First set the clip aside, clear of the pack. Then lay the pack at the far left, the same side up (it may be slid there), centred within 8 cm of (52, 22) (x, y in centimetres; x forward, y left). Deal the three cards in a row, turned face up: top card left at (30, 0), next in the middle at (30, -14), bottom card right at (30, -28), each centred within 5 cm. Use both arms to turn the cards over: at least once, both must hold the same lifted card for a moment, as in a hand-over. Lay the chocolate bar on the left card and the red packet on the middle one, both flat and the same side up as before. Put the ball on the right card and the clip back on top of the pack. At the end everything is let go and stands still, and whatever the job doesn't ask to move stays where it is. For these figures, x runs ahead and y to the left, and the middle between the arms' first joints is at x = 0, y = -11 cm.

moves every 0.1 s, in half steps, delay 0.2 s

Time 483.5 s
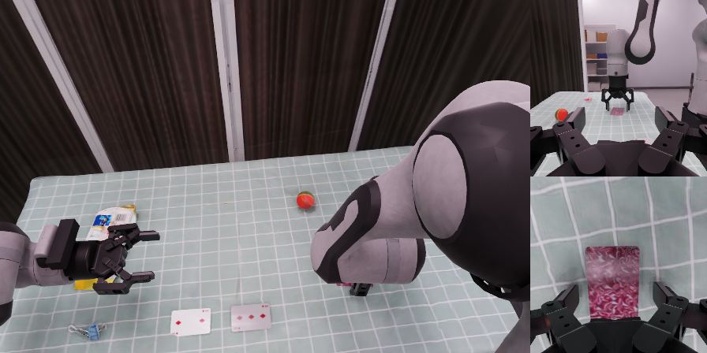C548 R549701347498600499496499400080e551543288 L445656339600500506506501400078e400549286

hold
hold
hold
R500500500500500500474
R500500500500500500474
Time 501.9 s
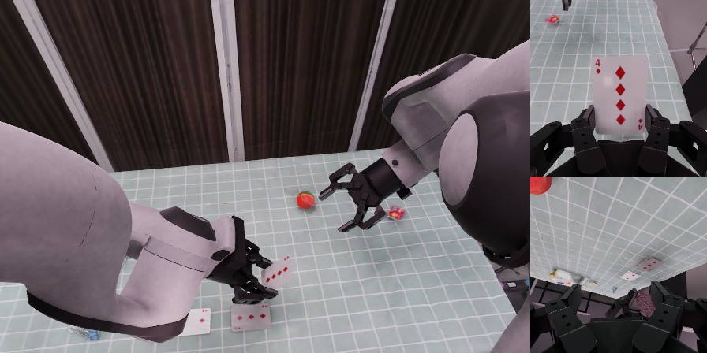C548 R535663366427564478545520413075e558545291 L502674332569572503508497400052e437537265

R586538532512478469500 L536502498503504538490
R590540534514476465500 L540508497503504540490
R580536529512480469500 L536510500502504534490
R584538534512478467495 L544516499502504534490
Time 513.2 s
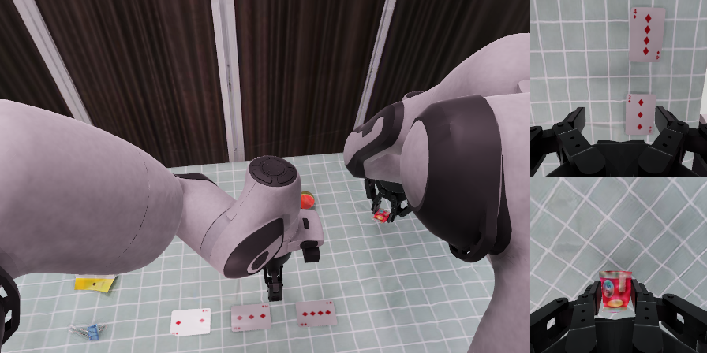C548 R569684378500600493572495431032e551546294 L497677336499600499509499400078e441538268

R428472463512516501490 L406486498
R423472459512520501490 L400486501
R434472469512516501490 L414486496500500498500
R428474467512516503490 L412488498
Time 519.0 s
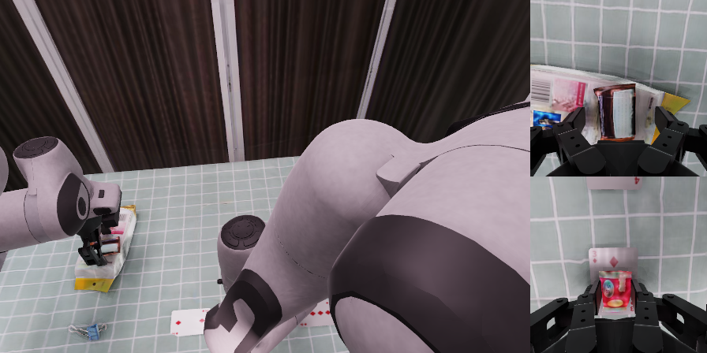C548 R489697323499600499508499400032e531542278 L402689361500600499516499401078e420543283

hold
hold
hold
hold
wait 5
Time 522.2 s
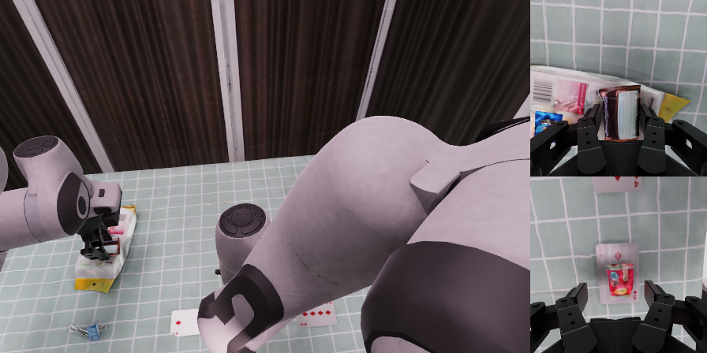C548 R488687326498600499506499400062e536539271 L402687361501600499516499401043e420542281

R548468561 L549436457
R546488565496496498500 L560458444500502502490
R543496569494494496500 L568478436
R545498581494494496500 L579490427
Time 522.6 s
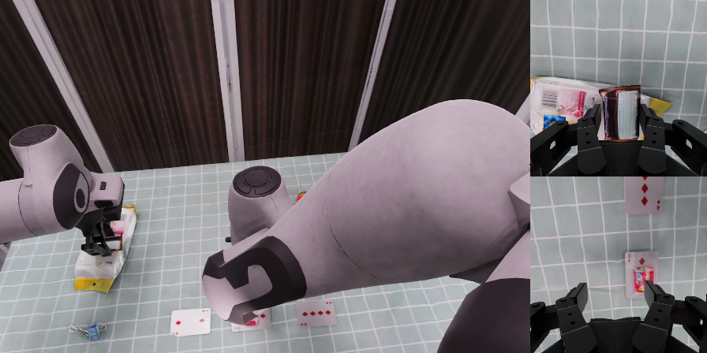C548 R494679336497600502505502400062e541536266 L408679358501600500514499401043e423539273

R535502569494494496500 L562492442
R537504575494494496506 L564490444502500504490
R539506579494494496506 L564488444
R544504589494494496506 L572488439504502504490
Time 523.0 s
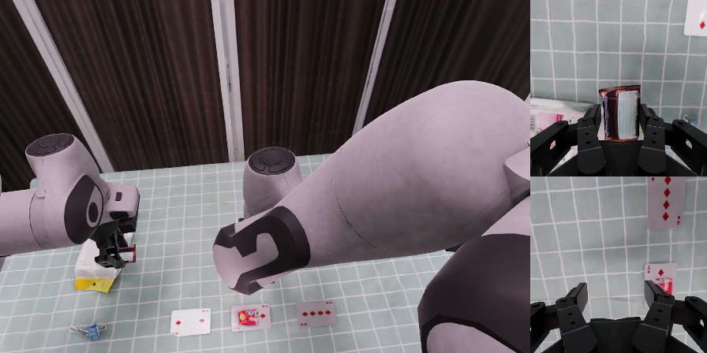C548 R499678346497600501505502400063e541537270 L418680350502600497512497401043e425537268

R537502573494494496500 L558486450
R541502577494494496500 L562486448
R541502579494494498500 L564486446506500502490
R546502587496494498500 L572488439
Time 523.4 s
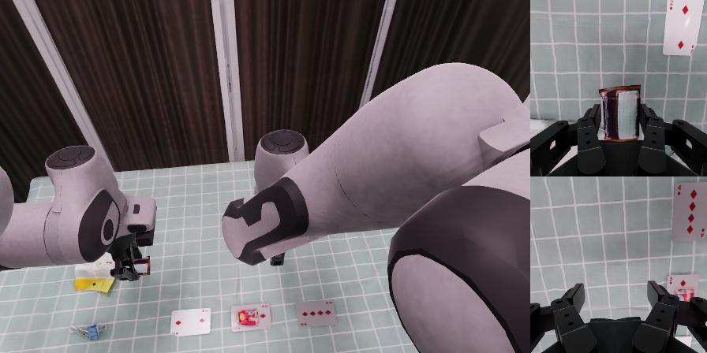C548 R504679356497600501505501400068e540539276 L427681343501600496510496401043e427536263

R537500571496494498500 L560488450
R539502573494496498500 L562488446506500500490
R539502577494496498500 L564488446
R542500587494494498500 L574490439506500500490
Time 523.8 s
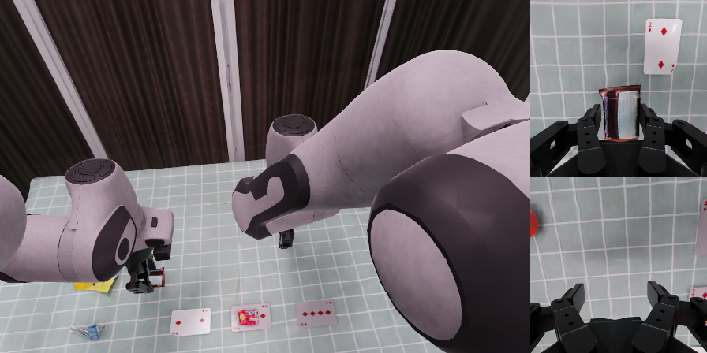C548 R509679367498600502505502400068e540542282 L436681336501600497509497400043e429535258

R535500573494494498500 L559488452
R539500575494494500506 L559494452
R541500579494496500506 L557498452506500502490
R544500587494496500505 L562504446
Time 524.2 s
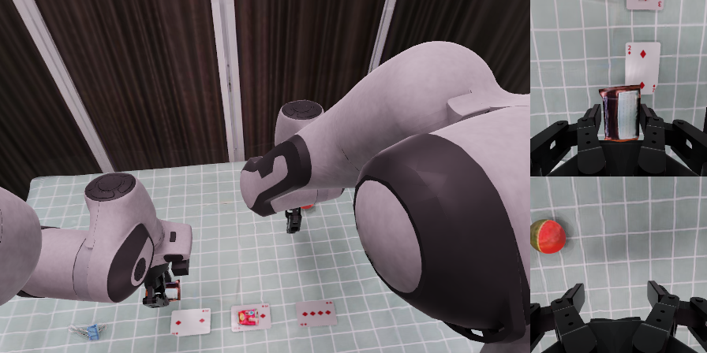C548 R514679377498600502506502400069e540544288 L446682330501600497507497400043e431535254

R535498571494496500500 L549502457
R537500575494496500500 L540514465
R537500577494496500500 L530526474
R537498577494494502500 L524532478
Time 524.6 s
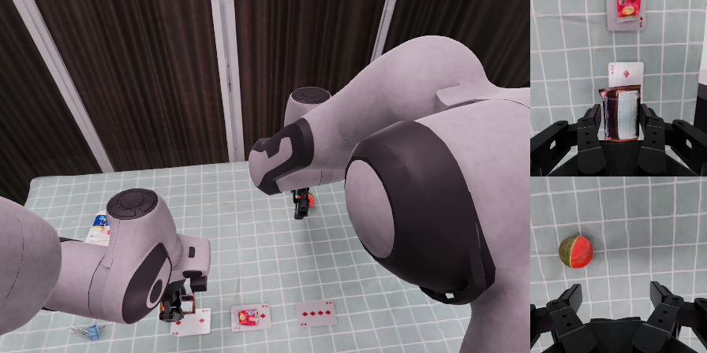C548 R519680387499600502505502400074e540548294 L454684324500600497506497400043e433535253

R534498566494494502500 L519548481
R527498550494496502500 L517556487
R520498535494496500500 L515558491
R514496525494496500500 L510554495
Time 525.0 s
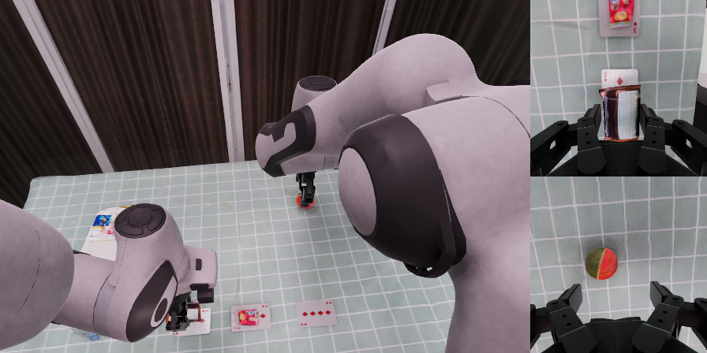C548 R523680397499600501505501400074e540551299 L456688321500600500507500400043e434535256

R511492517494494502500 L508548499
R511492513496494502500 L506538502
R513490509496496502500 L504532506
R514492507496496502500 L503528510
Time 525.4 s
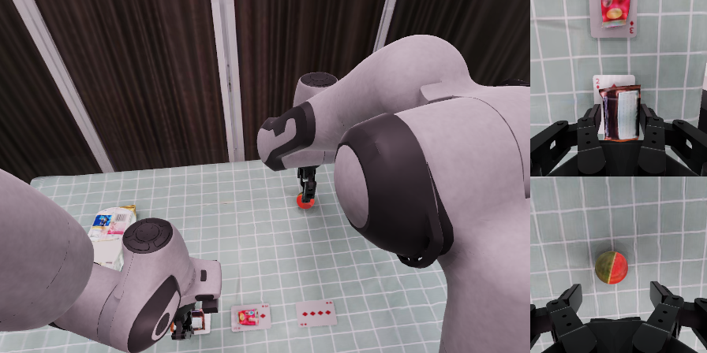C548 R523681399499600501506501400074e540553301 L457695319500600499507499400043e435537265

R512492505496496502500 L503524512
R512492505496496502500 L503522512
R510492505496496500500 L503522512
R512492505496496500500 L505518512
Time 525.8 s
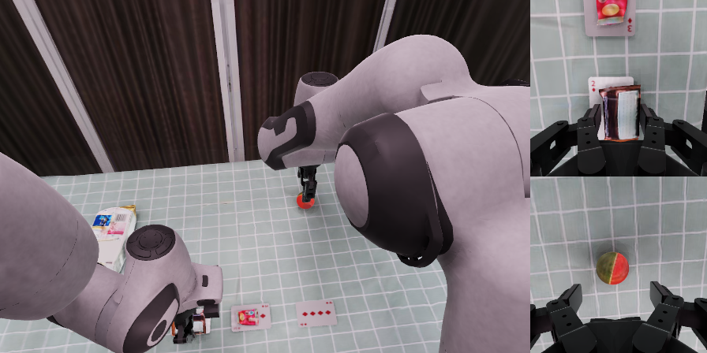C548 R523681399499600501505501400074e540553301 L456697319500600499507499400043e434538269

R512492505496496500500 L505514512
R512492505496496500500 L507512511
R512492505496496500500 L509508511
R512492505496496500500 L509508511
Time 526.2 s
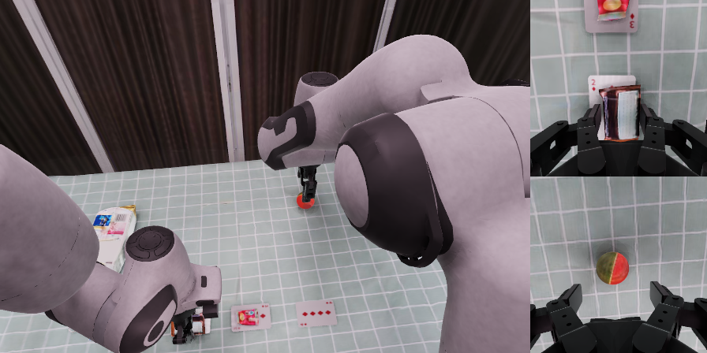C548 R523681399499600501505501400074e540553301 L456698319500600499507499400043e434539272

R510492505496496500500 L509508511
R508494505 L509508511
R504498504 L507508509
L507508509
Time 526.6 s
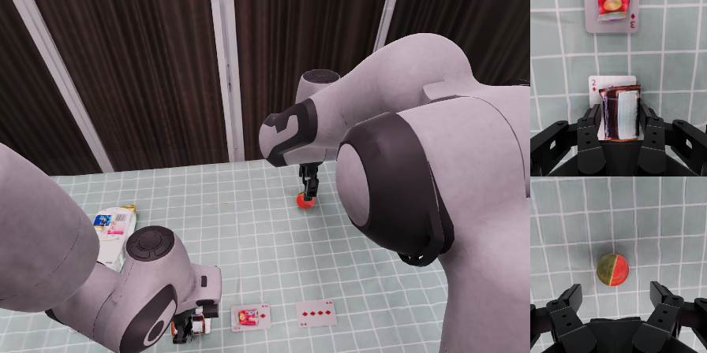C548 R525679400499600500506500400074e540553302 L456699319500600499507499400043e434539272

L509508509
L509508509
L509508509
L509508509
L509508509
L507508509
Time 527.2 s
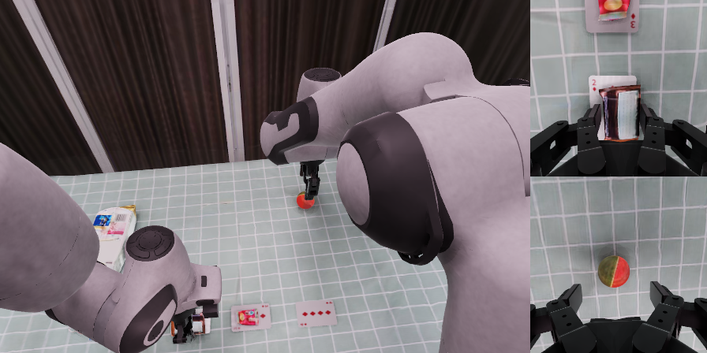C548 R525680400499600499507499400074e541553302 L456699320500600499508499400043e434539272

L506506506
L504504502
hold
hold
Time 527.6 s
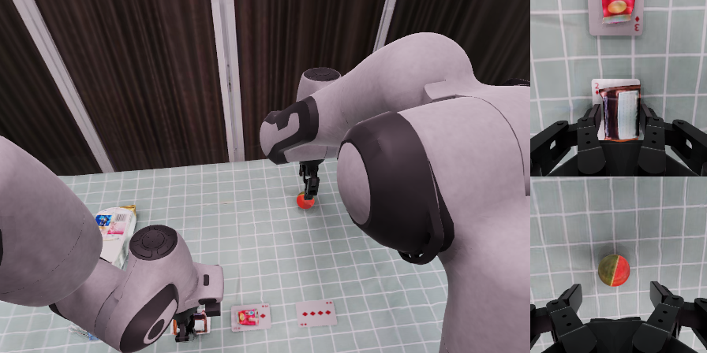C548 R525680400499600499507499400074e541553302 L457700320500600499508499400043e434539274

hold
hold
hold
hold
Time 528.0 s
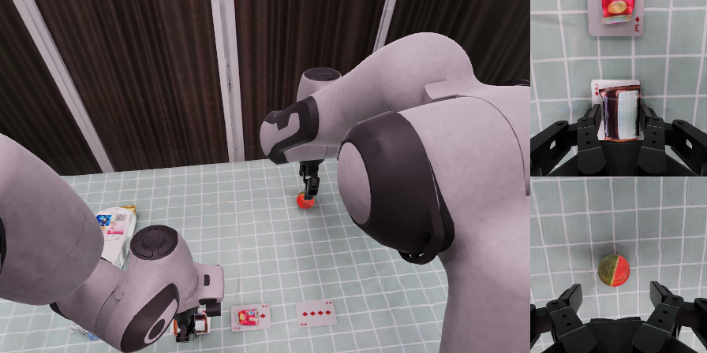C548 R525680400498600499507499400074e541553302 L457700320500600499508499400043e434540274

hold
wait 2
R500522500 L500498502500502500523
R500544500 L500498502500502500523
R500570502 L500498500500502500523
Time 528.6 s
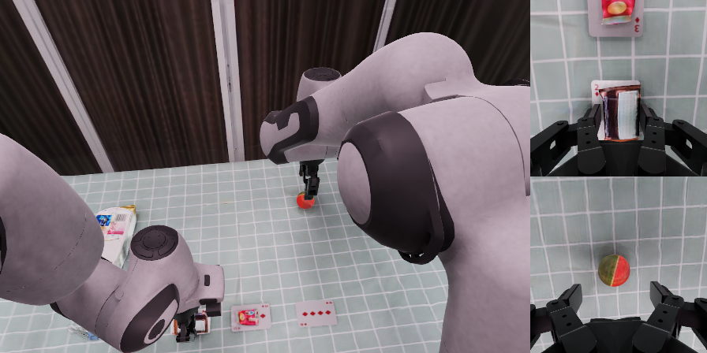C548 R525680400499600499507499400074e541554303 L457700320500600499508499400043e434540274

R498588506 L498498500500502500516
R497582510504500500504 L498498500500502500505
R497566512
R499544514 L498474500
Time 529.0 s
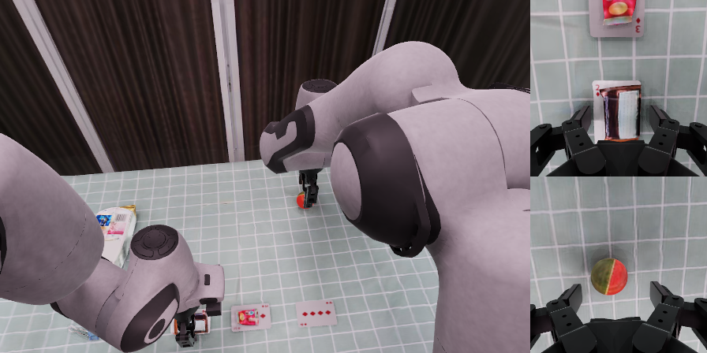C548 R525690398499600497507497400074e540557306 L457700321500600499508499400066e434539274

R499528516 L498450500
R499512514506500502500 L482424497
R497504512506500502500 L462402495
R497500512 L446394492
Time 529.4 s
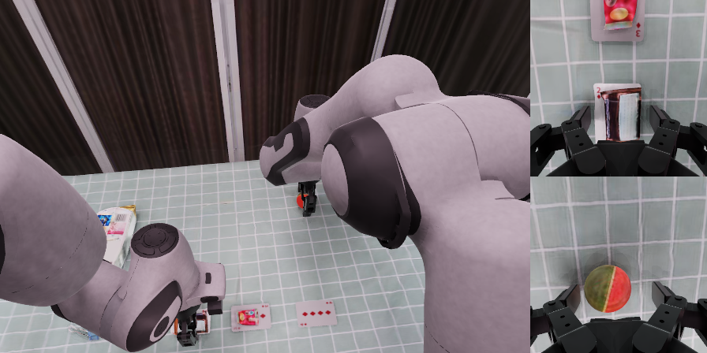C548 R525696399500600497507497400078e539561310 L459698321502600498508498400066e435538270

R497498510 L421414487
R497500510 L401442475
R497500510 L384470468
R499500508 L378490466
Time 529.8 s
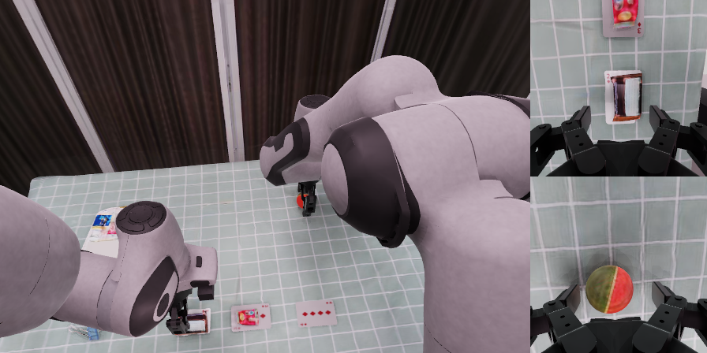C548 R524696399499600497508497400078e539561310 L452685323501600499506499400066e433535255

R499500508 L380498466
R499500508 L386498468
R497500508 L388496472500500500495
R497500508 L388496472500502502495
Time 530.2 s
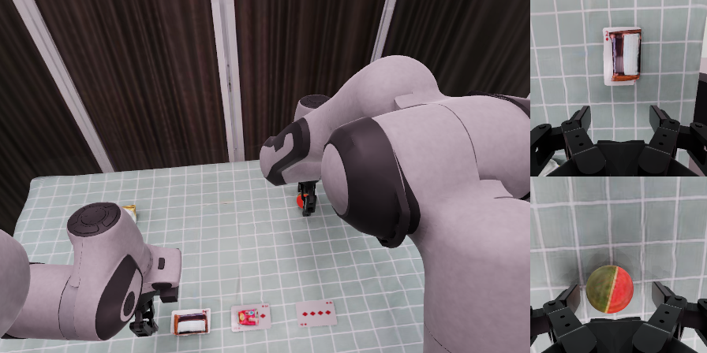C548 R525696399499600497508497400078e539561310 L436685321501600499507499400066e431534250

R498502506 L394494471
R498502504 L422494471
R500502504 L436494470
R500502504 L446494472
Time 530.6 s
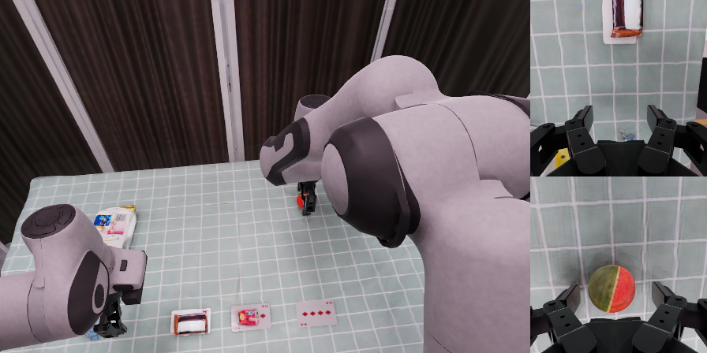C548 R524696400499600498508498400078e539561310 L421686320501600498507498400061e431534250

R500502504 L448492472
R498502504 L450492475
R498502504 L456492475
L461492477
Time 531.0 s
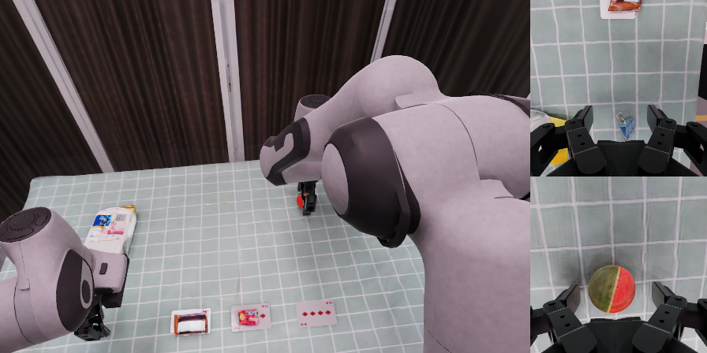C548 R525696400499600498508498400078e539561310 L414686319501600498507498400061e433535251

L469492478
L471494480
L471494480
L467494480
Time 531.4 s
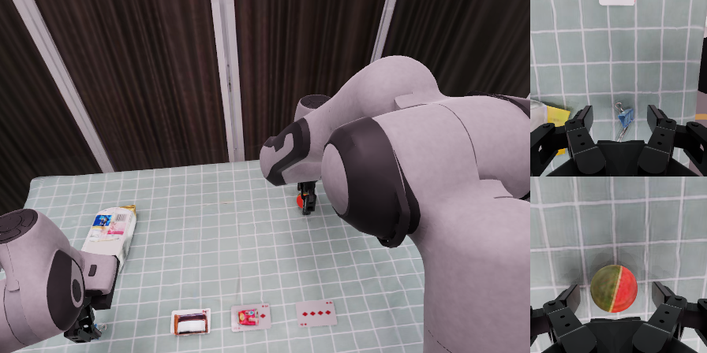C548 R524696400499600499508499400078e539561310 L411686319501600498507498400061e432535252

L465494480
L469494480
L475494482
L481494483
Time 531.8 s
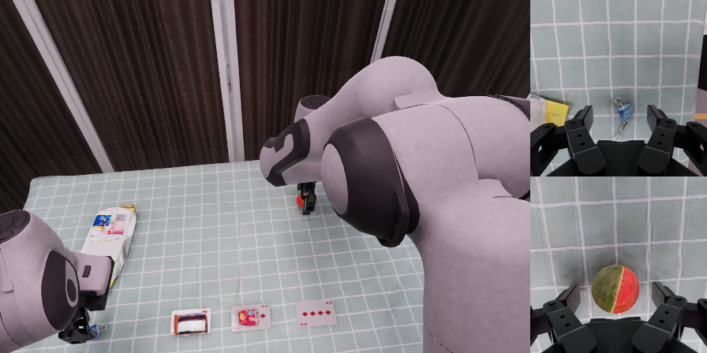C548 R524697401499600499508499400078e539561310 L409686318501600498508498400061e432535252

L485494485
L485494485
L485494485
L485494485
L485494485
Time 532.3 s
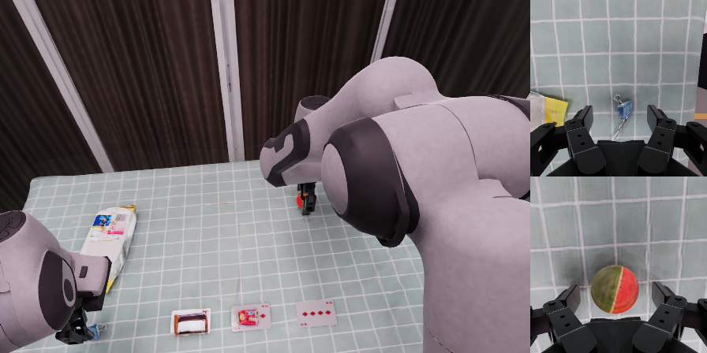C548 R524697400499600499508499400078e539561310 L408686318501600498508498400061e432535252

L487494485
L491496485
L497496488
L501496490e519502491
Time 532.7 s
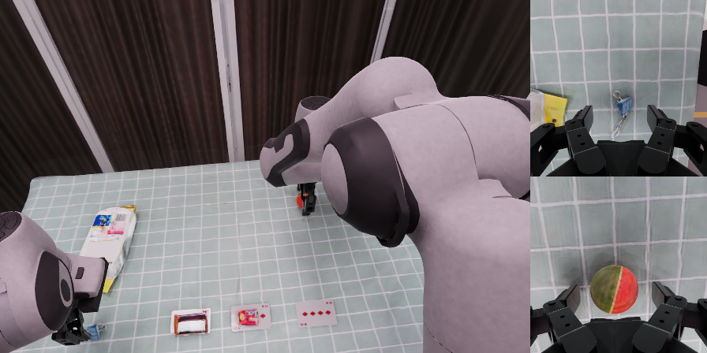C548 R524697400499600499507499400078e539561310 L406686317501600499507499400061e432535251

L502498494
L504498496
L506500498
L508500499
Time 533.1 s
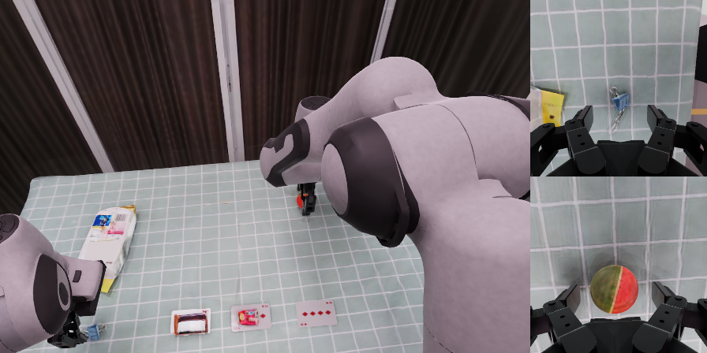C548 R524697400499600499507499400078e539561310 L405685316499600499506499400061e434535250

L508500499
L508500499
L508500499
L508500499
L508500499
L508500499
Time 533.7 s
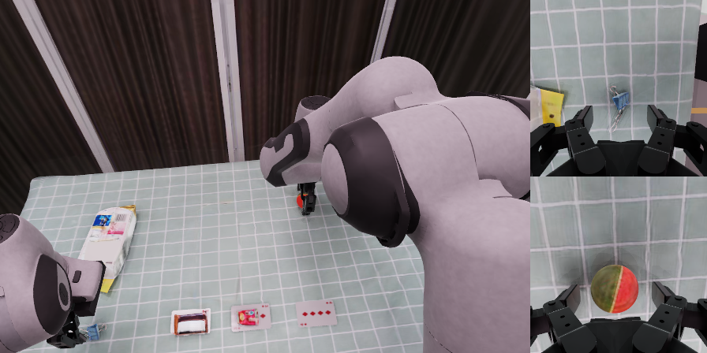C548 R524696400499600499507499400078e539561310 L405685316499600499506499400061e434535250

L504500498
hold
hold
hold
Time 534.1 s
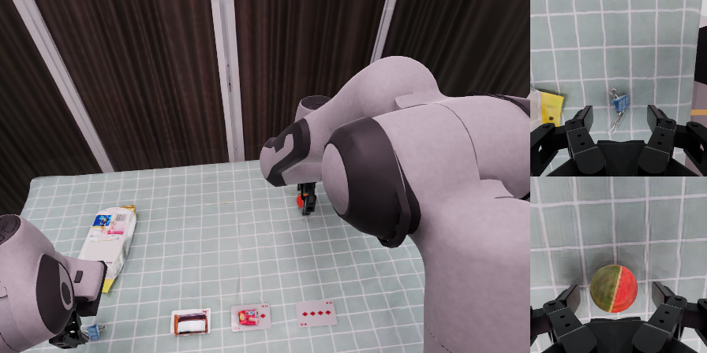C548 R524696400499600499507499400078e539561310 L406686316500600499506499400061e434535250

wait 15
R506500502
R510500503
R510500503
R510500503
R508500503
R506500502
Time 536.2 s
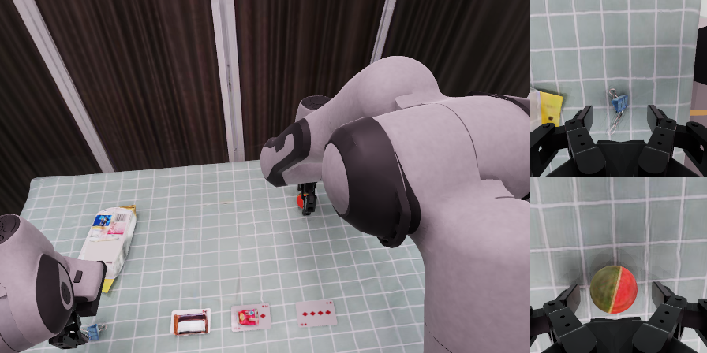C548 R525696400499600499508499400078e539561310 L406685316500600499507499400061e435535250

R506500502
R504500502
hold
hold
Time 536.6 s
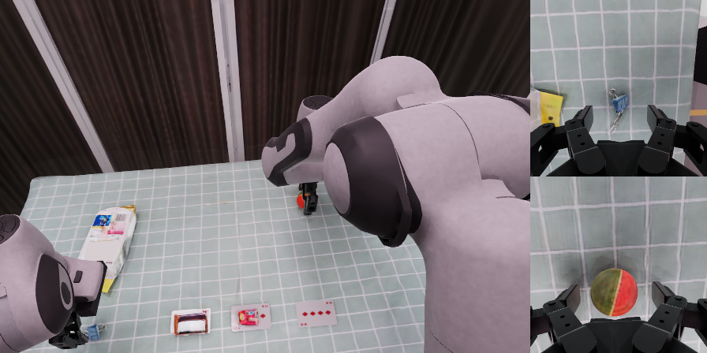C548 R525696400499600499507499400078e540561310 L406685316500600499507499400061e435535250

hold
hold
R500500502500500500460
R500500502500500500460
R500500502500500500460
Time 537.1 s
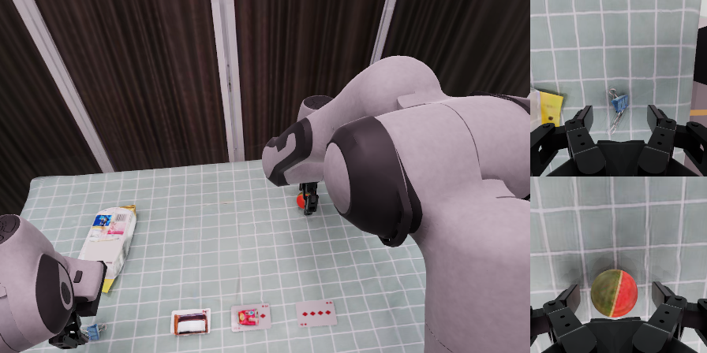C548 R526696400499600499507499400077e540561310 L406685316500600499507499400061e435535250

R500500502500500500460
R500500502500500500460
R500500502500500500460
R500500502500500500460
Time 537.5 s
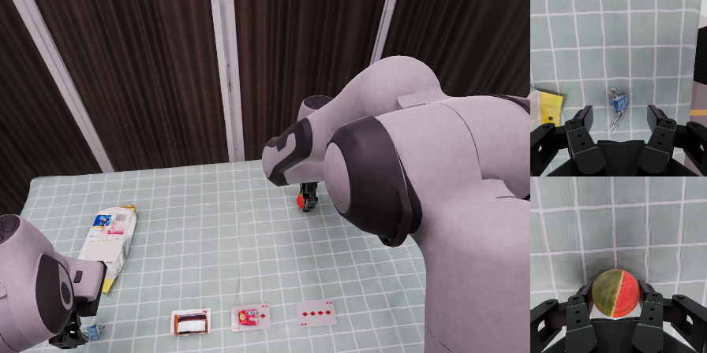C548 R526696400498600499507499400045e540561310 L406685316500600499507499400061e435535250

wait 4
R500474502 L500516498
R500448500 L498532496
R499426482 L498546494
R501410460 L497560492
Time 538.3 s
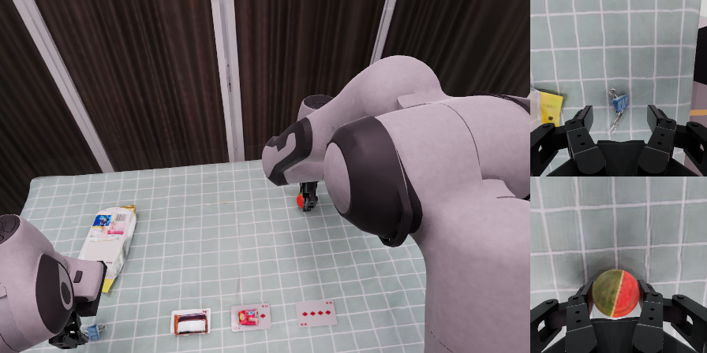C548 R525695401498600500507500400045e540560309 L406685316500600499507499400061e434535251

R502408440 L499570490
R502434410 L502566494
R502462388 L508558499
R501486374 L512548503
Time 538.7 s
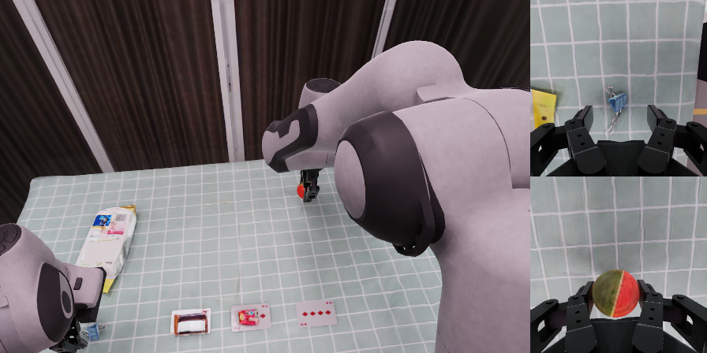C548 R525683399497600500507501400045e541554302 L404691315498600499506499400061e430535256

R499498396 L514534507
R497502400 L513528511
R497500402 L513526513
R495500393 L513526513
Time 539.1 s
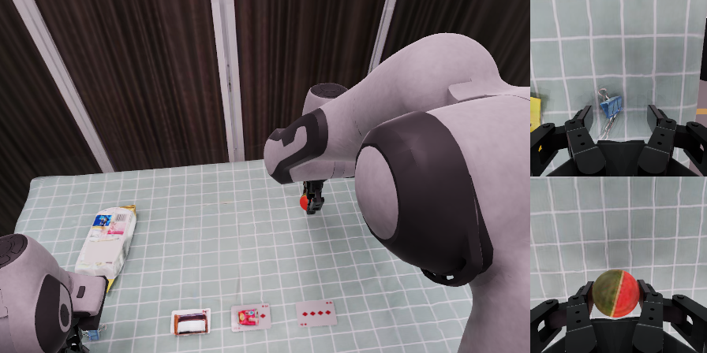C548 R526681385497600498509498400045e543547294 L404695313499600498506498400061e425536262

R496498412 L513526513502498496500
R494496405 L513524513502498494500
R495496401504504498490 L511522513502498494500
R495498391504504498490 L511518513502498494500
